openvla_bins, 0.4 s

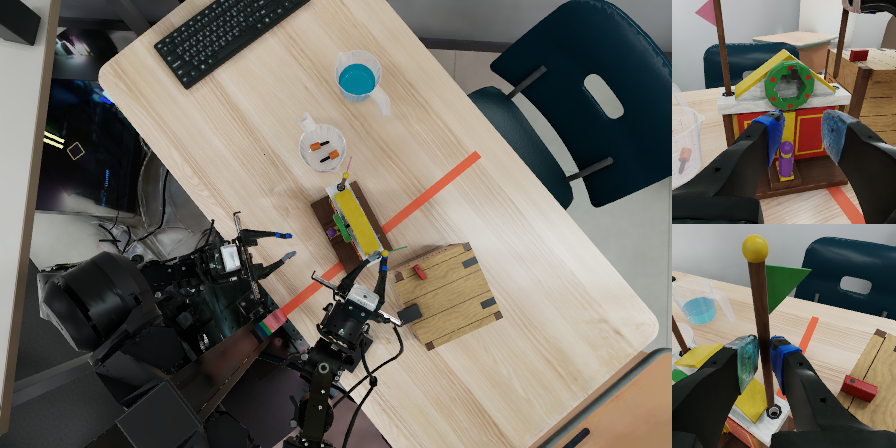R 74 53 840, 47 -85 23, 88 48 -3, 7. L -81 38 912, 96 -26 -9, 26 96 -8, 25. Camera 1074, 0 -6 -100

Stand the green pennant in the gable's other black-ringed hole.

129 129 131 128 128 128 0 128 128 128 128 128 128 71
